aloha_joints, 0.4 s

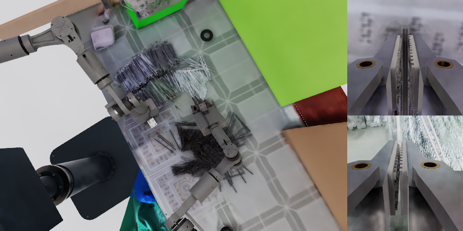R joints -37 91 93 -32 61 71 -83, 634 -16 44, 10 70 -71, 99 -14 0, 2. L joints 4 89 -7 -74 -86 69 4, 425 16 23, 1 -14 -99, -100 0 -1, 5. Camera 466 -110 1049, 5 9 -99, 84 -54 -1
[0.075, 1.553, -0.128, -1.287, -1.493, 1.199, 0.073, 0.07, -0.638, 1.592, 1.618, -0.558, 1.065, 1.231, -1.442, 0.02]

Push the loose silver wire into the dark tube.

[0.076, 1.553, -0.128, -1.287, -1.492, 1.198, 0.073, 0.00, -0.693, 1.573, 1.587, -0.727, 1.061, 1.290, -1.343, 0.00]
